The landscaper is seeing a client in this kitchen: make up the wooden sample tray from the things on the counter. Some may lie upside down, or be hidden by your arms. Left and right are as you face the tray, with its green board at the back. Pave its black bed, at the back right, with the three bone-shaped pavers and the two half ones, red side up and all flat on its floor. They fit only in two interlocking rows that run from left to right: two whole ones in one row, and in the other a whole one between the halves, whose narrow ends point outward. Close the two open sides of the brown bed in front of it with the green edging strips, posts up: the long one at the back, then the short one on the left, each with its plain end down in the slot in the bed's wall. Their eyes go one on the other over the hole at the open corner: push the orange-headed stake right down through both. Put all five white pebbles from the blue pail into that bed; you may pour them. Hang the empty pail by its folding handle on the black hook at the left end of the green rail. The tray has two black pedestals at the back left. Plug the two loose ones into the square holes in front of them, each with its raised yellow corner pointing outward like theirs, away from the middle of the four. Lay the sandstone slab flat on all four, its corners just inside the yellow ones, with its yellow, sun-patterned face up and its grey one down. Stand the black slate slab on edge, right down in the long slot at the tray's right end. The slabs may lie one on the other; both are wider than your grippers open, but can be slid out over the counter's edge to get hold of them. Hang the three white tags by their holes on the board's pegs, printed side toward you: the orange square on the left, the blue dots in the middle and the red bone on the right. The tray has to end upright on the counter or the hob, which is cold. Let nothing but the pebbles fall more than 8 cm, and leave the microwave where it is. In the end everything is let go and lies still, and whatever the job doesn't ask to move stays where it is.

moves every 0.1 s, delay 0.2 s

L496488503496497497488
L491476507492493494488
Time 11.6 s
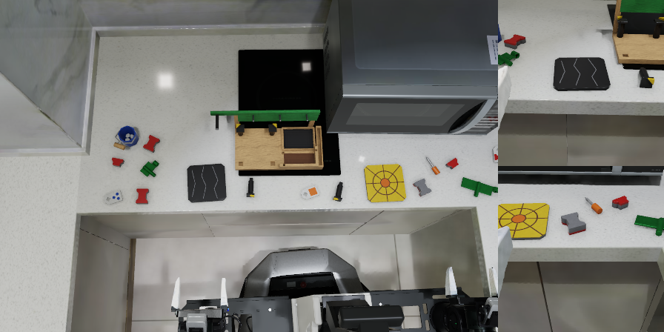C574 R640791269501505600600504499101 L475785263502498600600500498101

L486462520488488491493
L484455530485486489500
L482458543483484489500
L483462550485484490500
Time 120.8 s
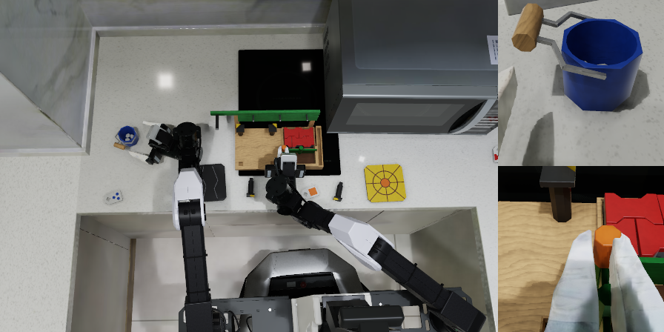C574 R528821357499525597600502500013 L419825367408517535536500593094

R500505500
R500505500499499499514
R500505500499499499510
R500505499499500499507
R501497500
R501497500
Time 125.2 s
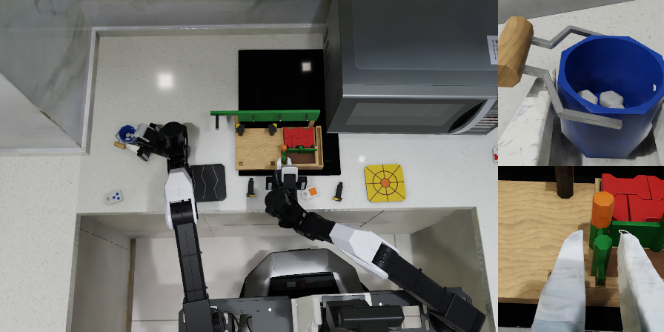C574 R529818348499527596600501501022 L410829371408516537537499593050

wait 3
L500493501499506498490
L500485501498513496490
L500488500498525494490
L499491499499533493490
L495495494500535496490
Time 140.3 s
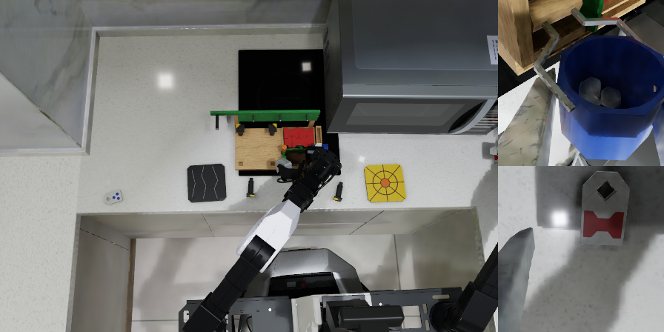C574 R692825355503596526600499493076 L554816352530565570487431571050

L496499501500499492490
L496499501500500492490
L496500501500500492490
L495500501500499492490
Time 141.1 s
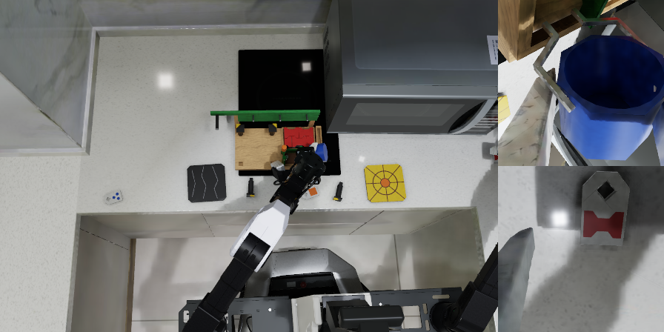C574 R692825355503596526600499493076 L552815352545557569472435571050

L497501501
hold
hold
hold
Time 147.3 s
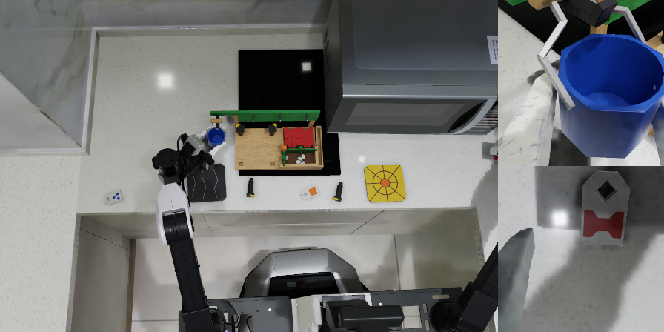C574 R692825355503596526600499493076 L481812364569516571571501430050

L501504507
L501503506
L501503507
L501503507
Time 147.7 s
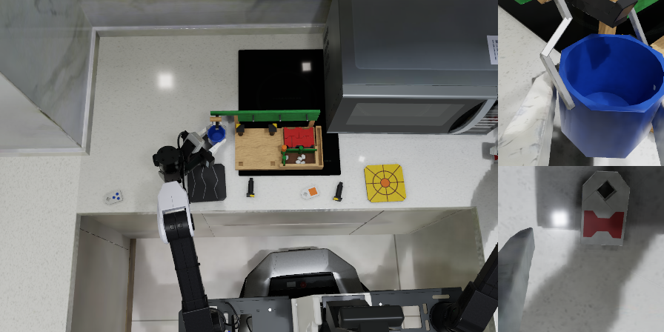C574 R692825355503596526600499493076 L481814366569516571571501430050

L501503506
L501503507
L501503508
L501503507
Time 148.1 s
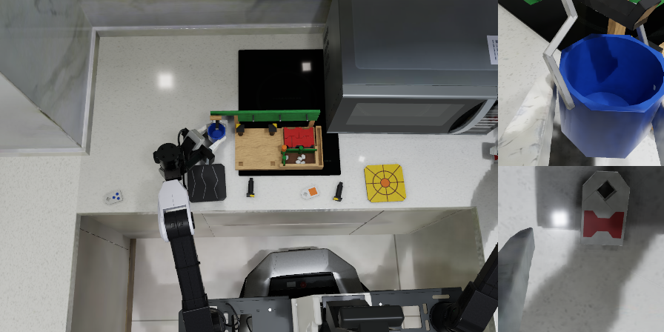C574 R692825355503596526600499493076 L481814368569516571571501430050

L501503506
L501502507
L501502507
L501501507
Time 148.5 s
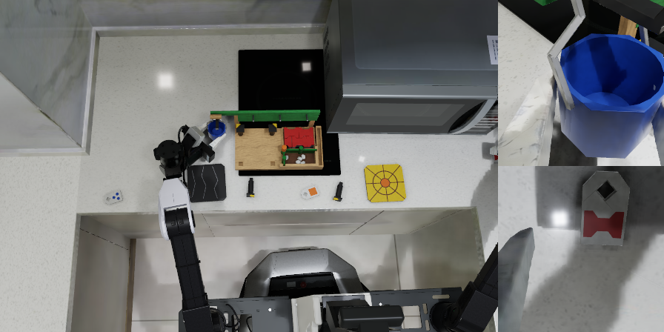C574 R692825355503596526600499493076 L481815371569516571571501430050

L500502508
L500501507
L501501507
L501501508
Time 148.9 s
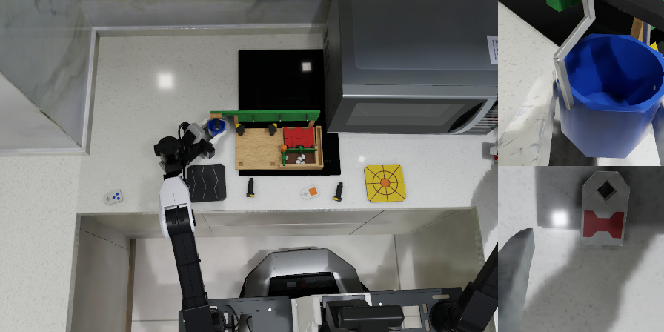C574 R692825355503596526600499493076 L481816373569516570571501430050

L501501507
L501501504
hold
L500502498
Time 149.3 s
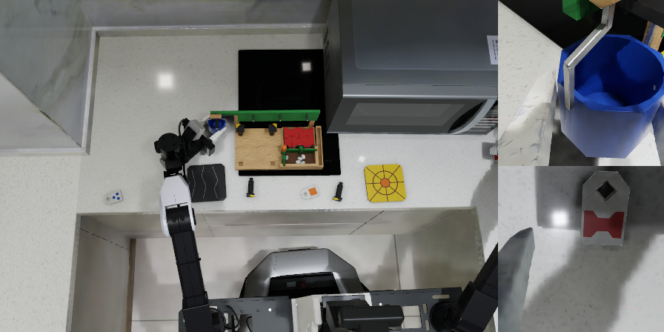C574 R692825355503596526600499493076 L481816376569516571571501430050

L500503495
L500503494
L501502496
L501503498
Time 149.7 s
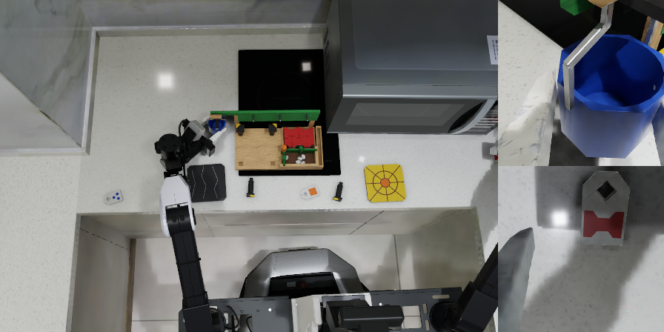C574 R692825355503596526600499493076 L481816375569516571571502430050

L500503499
L500502499
hold
L500502499
L500502499
hold
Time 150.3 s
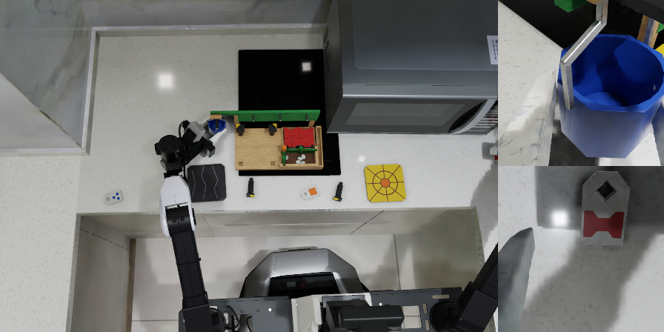C574 R692825355503596526600499493076 L481816374569516571571501430050

hold
L500500500500500500531
L500500500500500500531
L500500500501500500525
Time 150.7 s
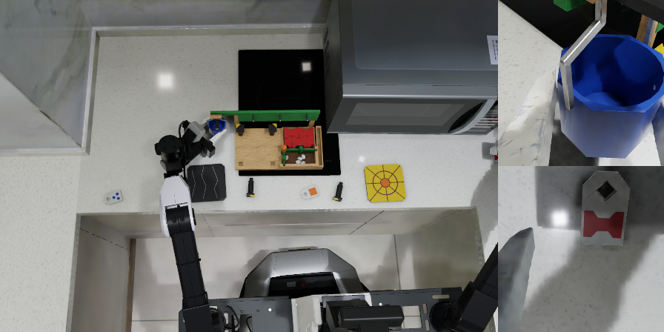C574 R692825355503596526600499493076 L481816374569516571572501430054

L500499501501500500506
hold
hold
hold
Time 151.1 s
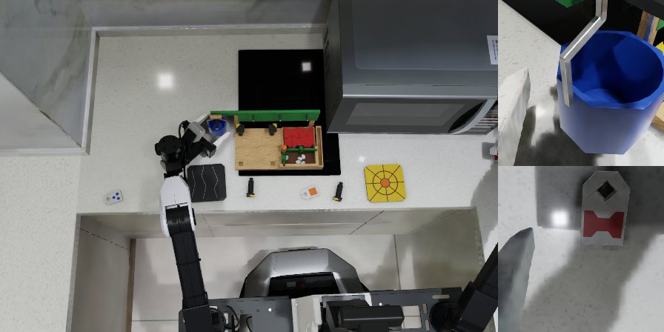C574 R692825355503596526600499493076 L481817374569516571572500430079

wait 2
L495498495
L490496490
L484495483
L477491480
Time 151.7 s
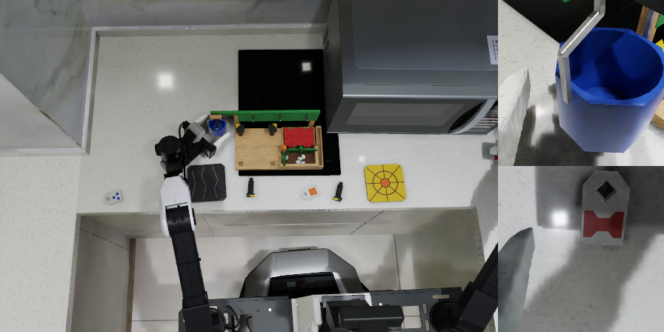C574 R692825355503596526600499493076 L481818372569517570571499430079

L477490480
L479491481
L488494489
L495496496
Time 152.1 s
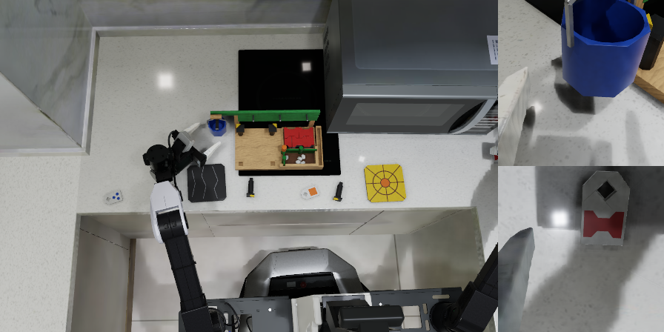C574 R692825355502596526600499493076 L473816365569517570571499430079

L499497498
L500497499
L500497499
L501497499
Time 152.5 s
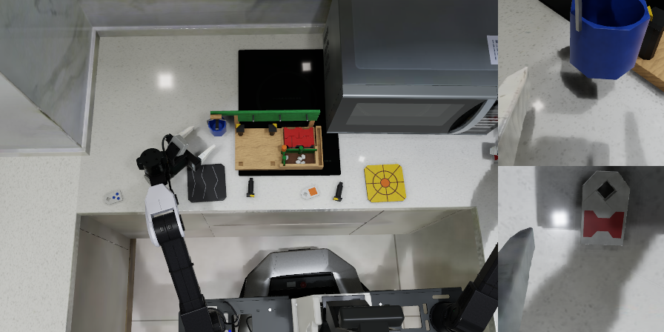C574 R692825355502596526600499493076 L471815364568517571572499431079

L501497499
L500498500
hold
hold
hold
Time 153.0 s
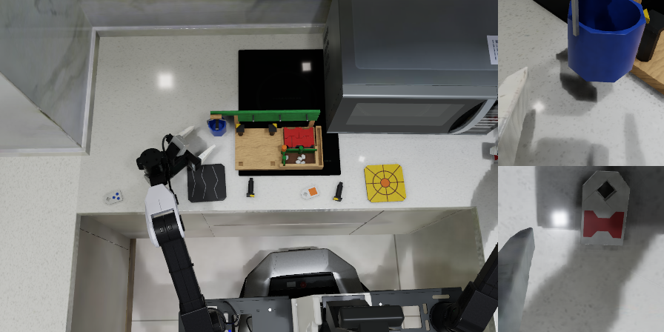C574 R692825355502596526600499493076 L471815364569516571572500430079

R500509499500500500481
R501519498500500500481
R502520499501500499490
R502516501
R502512502
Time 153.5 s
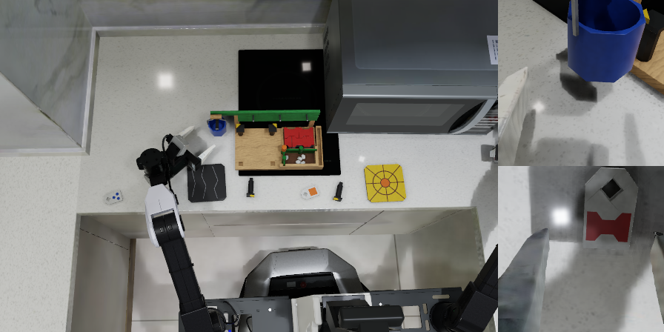C574 R692832354502597525600500493058 L471815364569516571572500430079

R503510504
R503506503
R503502503
R502500503
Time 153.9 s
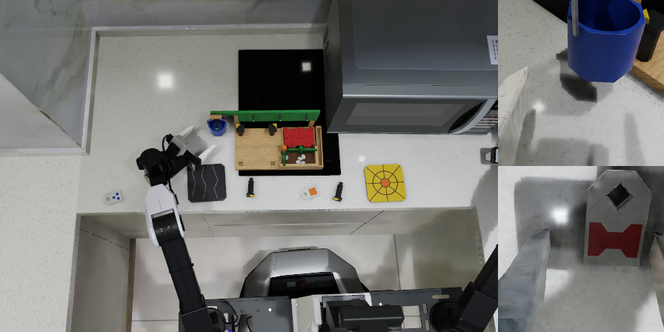C574 R692835354502597525600500493058 L471815364569516571572500430079

R502500503
R502500502
hold
R501500501500500500460
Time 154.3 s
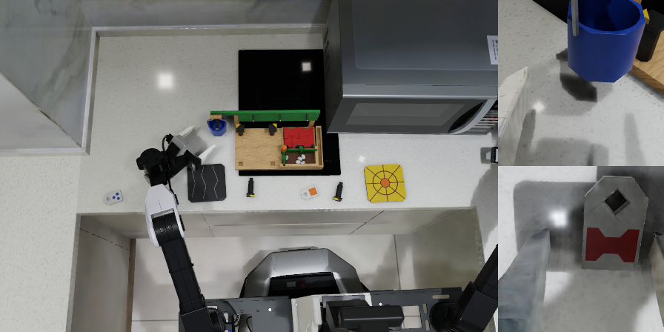C574 R692835354502596526600499493058 L471815364569516571572500430079

R501500500500500500460
R500501499500500500460
R500500499500500500469
R501500500500500500469
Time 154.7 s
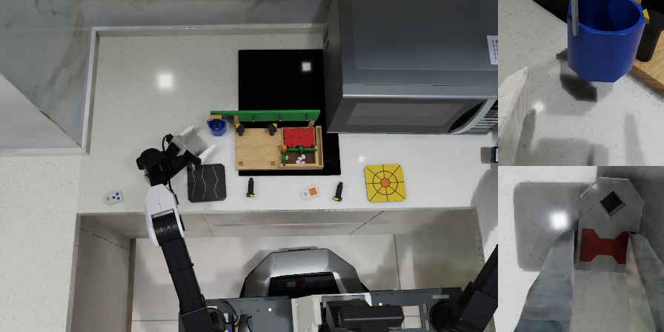C574 R692835355502596527600499493031 L471815364569516571572500430079

R500500500500500500469
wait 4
R500488498 L493501496493494497500
R500476496 L486502493486489494500
R499474476 L478502488477481490500
R499475458 L469502484471475487500
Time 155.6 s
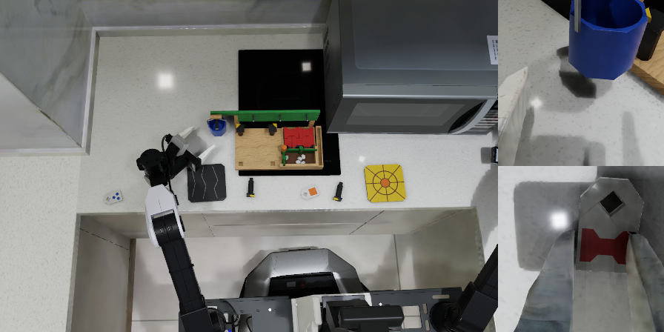C574 R692833354502597526600500493031 L470815363565520573576491435079

R479476462503498494490 L465501481470471485500
R460474478507496489490 L464501480470469485500
R440473497510493487490 L465502479470468486500
R432474507511492487490 L464501479471467487500
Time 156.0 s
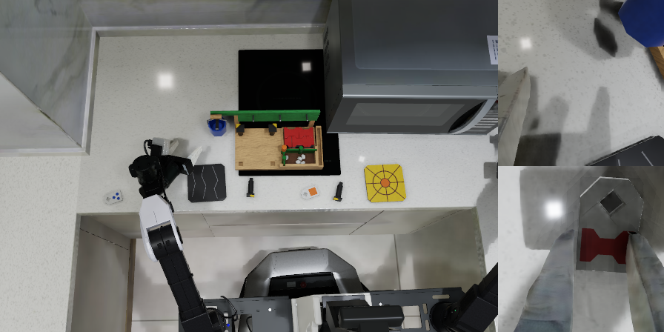C574 R688829339508596526600493494031 L457817356540542581586453482079

R432477510512492488490 L464500480473467489500
R432480509513492489490 L463499481474466491500
R432482508513492491490 L463499481475465493500
R431483508514492492490 L463499482476464494500
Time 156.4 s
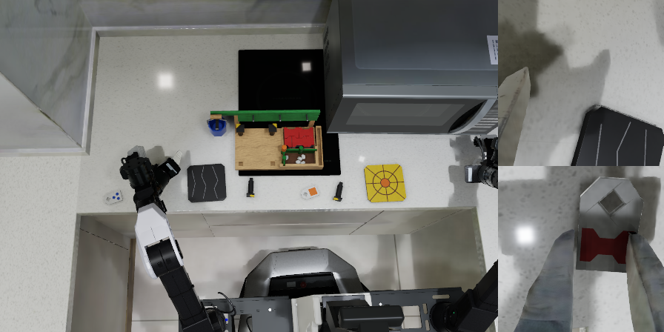C574 R664822341522589541597476499031 L443820346512570570569443544079

R432484508515493493490 L462499482477464497500
R431485507515492495490 L461499482478464499500
R431486507515492497490 L461504480478464501500
R430487507516493498490 L460505479478464504500
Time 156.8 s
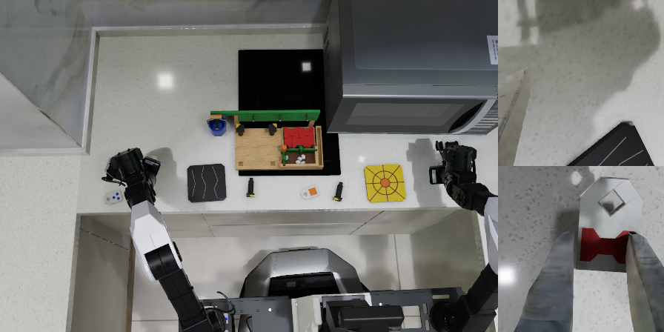C574 R640817344528576558594466500031 L428819337487590542529463588079

R430488506516493499490 L461505481479466507500
R430490505515493500490 L462505483481469509500
R431492505515494502490 L469508487486477508500
R431493505515493503490 L475511490490484506500
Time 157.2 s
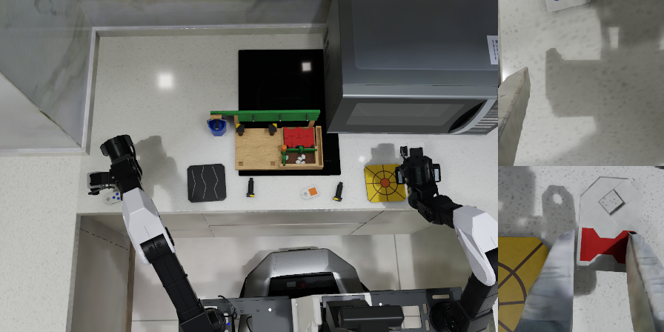C574 R616810346525560576594465497031 L413820328468595502482492598079

R430492506515493505490 L482512494495492503500
R431492506515494506490 L487515497499497502500
R431493506515494508490 L493509497
R431495505514494509490 L497503497
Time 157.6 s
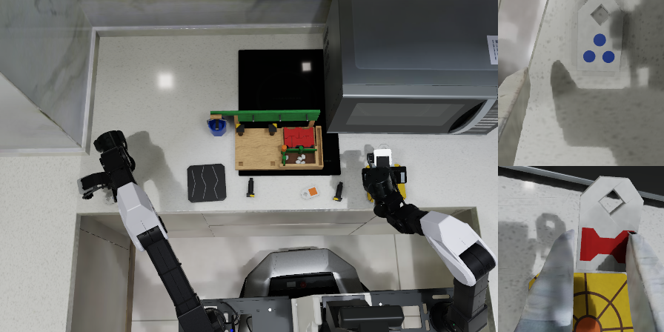C574 R591806348517544588596472495031 L406825325464593489469499595079

R431495504513494510490 L498498500
R431495504513493511490 L498499500
R433497508511494512490 L498499499
R435500513510495512490 L498499499
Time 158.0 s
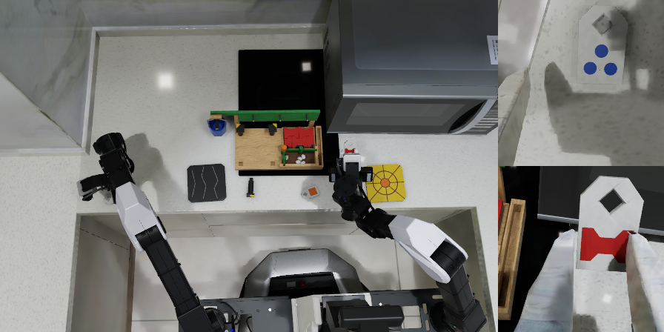C574 R566801349506527596599487498031 L405826324464593488468500595079

R448508524506496507490
R461516532502498503490
R480521528
R495523522498500498490
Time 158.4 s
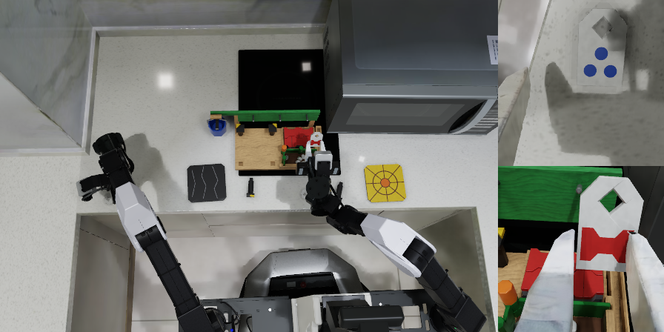C574 R544798357498516599600501502031 L405826324464592488468500595079

R502519517498500498490
R502514513
R500509507
R499505502
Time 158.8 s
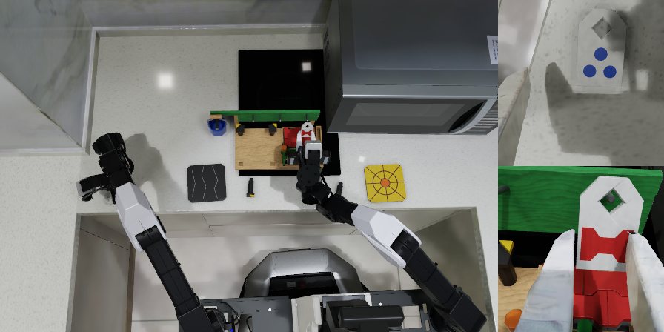C574 R543804364498517599600500502031 L405826324464592488468500595079

R499503499
R499502499
R499502499
R499502499
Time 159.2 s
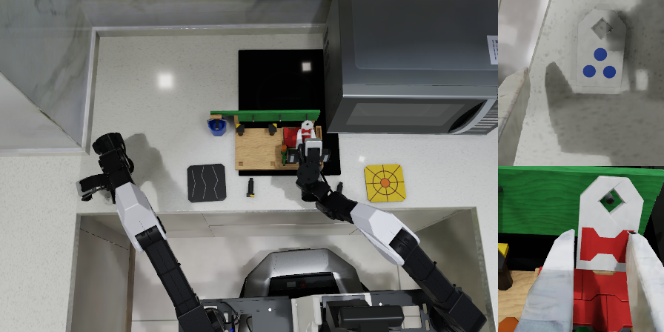C574 R543805365498517599600500502031 L405826324464592488468500595079

R499502499
hold
hold
hold
hold
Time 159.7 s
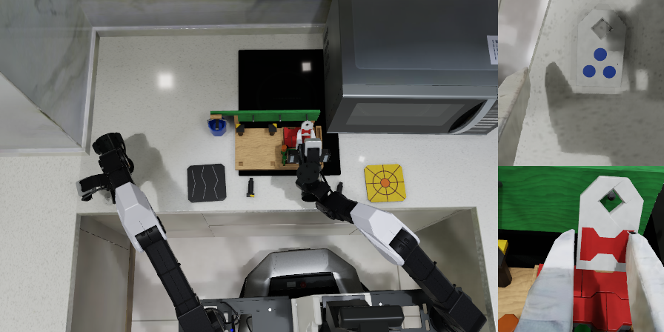C574 R543805364498518598600499502031 L405826324464592488468500595079

R501501502
R502502504
R502503505
R504504507
R503503505
R502502503
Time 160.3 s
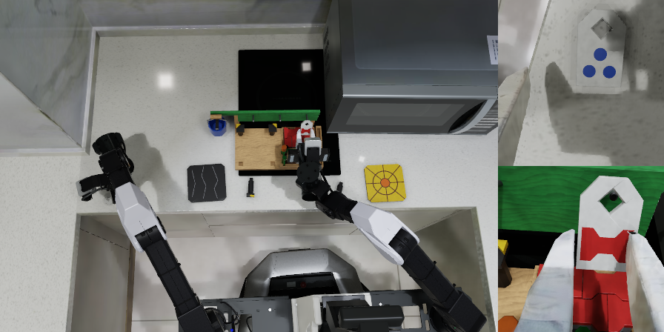C574 R543806366497518598600499503031 L405826324464592488468500595079

hold
hold
hold
R502500502
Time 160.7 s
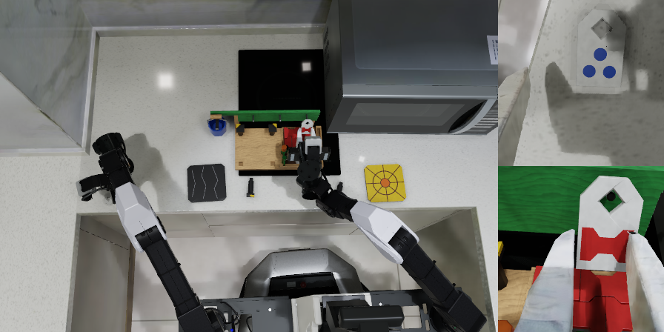C574 R544806366498518598600499503031 L405826324464592488468500595079

R503500503
R502500503
R501500502
hold
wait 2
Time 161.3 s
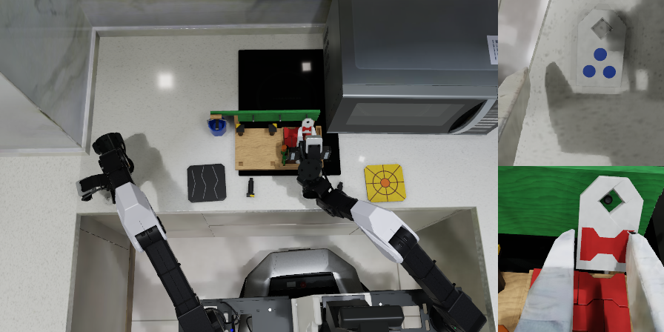C574 R544806367498518598600499502031 L405826324464592488468500595079

R501501503
R501502505
R501504507
R501505507
R500500500
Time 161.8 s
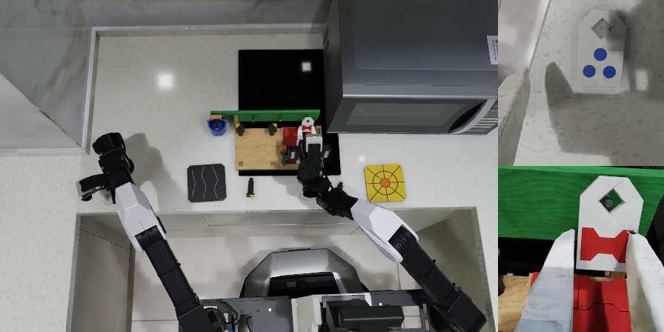C574 R544806368497517598600500503031 L405826324464592488468500595079

R500500500
hold
hold
hold
